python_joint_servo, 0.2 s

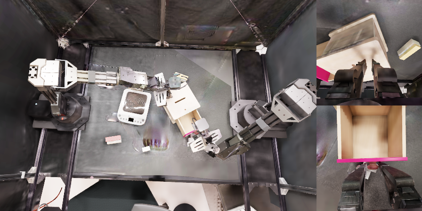R joints 41 4 39 -37 61 123, -95 -186 62, 46 26 -85, 50 -87 0, 24. L joints 8 15 10 -1 33 2, 79 -49 125, 6 -52 -85, 100 10 1, 8. Camera -236 -2 996, 28 1 -96, 4 -100 0
right.servo_j([0.717, 0.068, 0.679, -0.641, 1.061, 2.151])
right.gripper.move(0.024)
left.servo_j([0.147, 0.260, 0.175, -0.025, 0.571, 0.027])
left.gripper.move(0.008)

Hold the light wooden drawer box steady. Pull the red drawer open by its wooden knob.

right.servo_j([0.719, 0.064, 0.679, -0.638, 1.063, 2.150])
right.gripper.move(0.011)
left.servo_j([0.148, 0.267, 0.168, -0.023, 0.588, 0.027])
left.gripper.move(0.007)
